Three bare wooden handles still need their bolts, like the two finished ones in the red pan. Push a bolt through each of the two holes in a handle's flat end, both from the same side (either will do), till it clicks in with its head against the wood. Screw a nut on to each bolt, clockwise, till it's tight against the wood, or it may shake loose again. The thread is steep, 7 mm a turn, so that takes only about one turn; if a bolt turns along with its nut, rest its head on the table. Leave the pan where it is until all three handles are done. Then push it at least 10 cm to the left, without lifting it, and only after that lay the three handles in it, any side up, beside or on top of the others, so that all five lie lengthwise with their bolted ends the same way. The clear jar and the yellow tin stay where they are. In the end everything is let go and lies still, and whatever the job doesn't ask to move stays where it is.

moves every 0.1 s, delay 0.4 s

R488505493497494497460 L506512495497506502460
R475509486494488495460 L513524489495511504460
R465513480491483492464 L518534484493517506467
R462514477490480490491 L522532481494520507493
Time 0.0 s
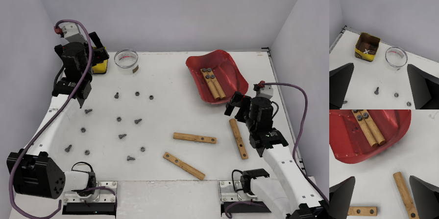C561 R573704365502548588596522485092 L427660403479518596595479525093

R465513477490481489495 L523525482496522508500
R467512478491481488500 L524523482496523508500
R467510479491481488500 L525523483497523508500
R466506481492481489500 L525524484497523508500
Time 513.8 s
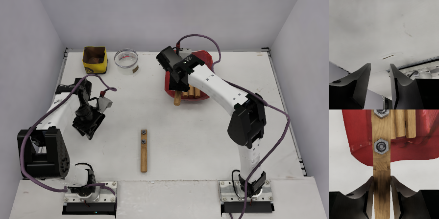C561 R514704392508584554599499488027 L419724343500600500586500449035

R504513548498492500490
R505515547498492499490
R503530536497493499490
R503546523495494498490
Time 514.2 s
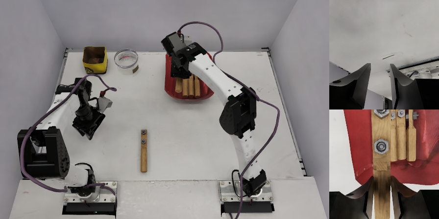C561 R515703408504583556600500492027 L419724343500600500586500449035

R502560507493495497490
R497560504496495499490
R492553506500496502490
R485522520510497507490
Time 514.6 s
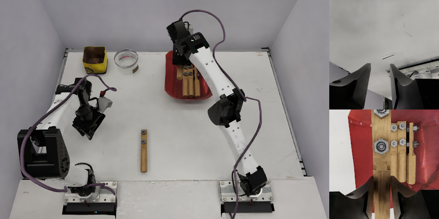C561 R518708421503583556600500495027 L419724343500600500586500449035

R481501530516498510490
R484491526515498509490
R487493520512498508490
R489495517510498506490
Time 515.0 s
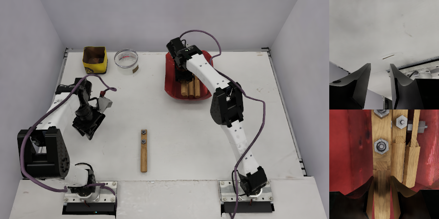C561 R521731416509590543600492498027 L419724343500600500586500449035

R490498514508498506490
R491498513507498505490
R491499512507498505490
R492500510506498504490
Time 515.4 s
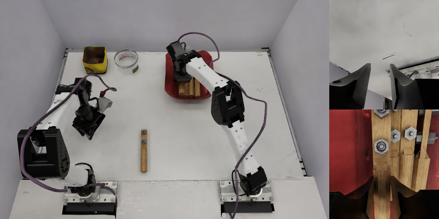C561 R519733419505587549600495497027 L419724343500600500586500449035

R492502509505498504490
R493503508505498504490
R493501508505498504490
R493500508505498504490
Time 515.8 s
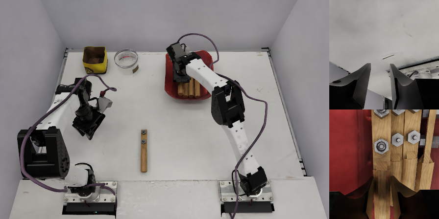C561 R519735420504586550600497497027 L419724343500600500586500449035

R494496508504498503490
R494496507504498503490
R494496507504498503490
R494496507504498503490
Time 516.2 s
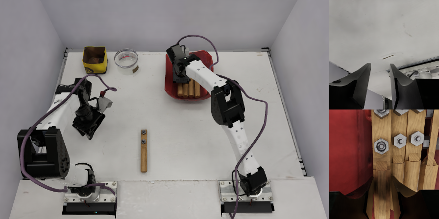C561 R518737421504586551600497497027 L419724343500600500586500449035

R495496506504499503490
R495495505503499503490
R497494504502499502490
R498494503
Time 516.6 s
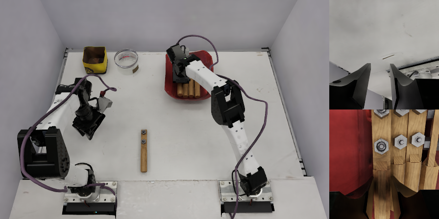C561 R518737421503586552600498498027 L419724343500600500586500449035

R498494503
R498494503
R498494503
R498495503
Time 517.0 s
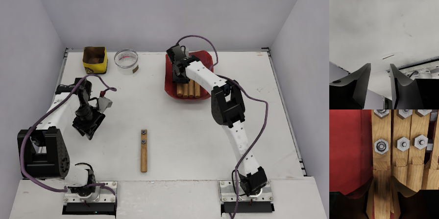C561 R517738421502585552600498499027 L419724343500600500586500449035

R499497503
R500498502
hold
hold
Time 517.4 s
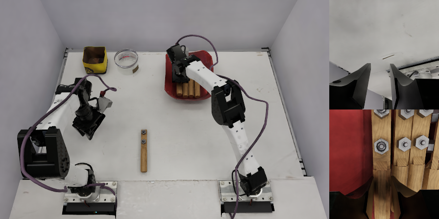C561 R517737422500585553600500500027 L419724343500600500586500449035

R501499501501501500514
R500499501501501500510
R500499501501501500510
R502501499
R503504497
